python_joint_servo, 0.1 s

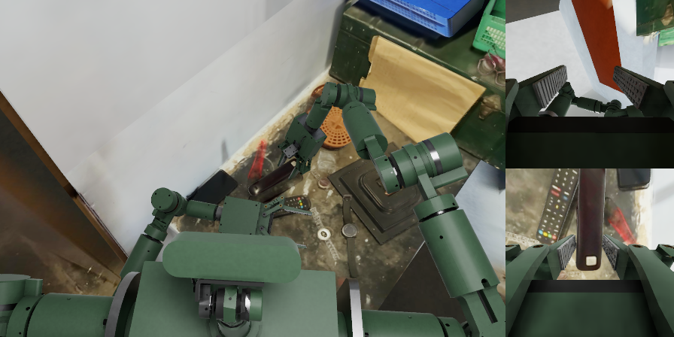R joints 9 109 71 30 36 70 -127, 544 -104 89, -1 22 -98, 76 63 13, 45. L joints 65 115 -70 -78 -77 75 -88, 288 -144 220, -19 -98 10, 92 -14 36, 73. Camera -123 -34 1145, 53 3 -85, 5 -100 0
right.servo_j([0.155, 1.900, 1.246, 0.519, 0.630, 1.224, -2.221])
right.gripper.move(0.045)
left.servo_j([1.140, 2.005, -1.214, -1.366, -1.350, 1.306, -1.538])
left.gripper.move(0.073)

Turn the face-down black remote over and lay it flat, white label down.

right.gripper.move(0.039)
left.servo_j([1.321, 2.011, -1.346, -1.432, -1.412, 1.168, -1.495])
left.gripper.move(0.075)
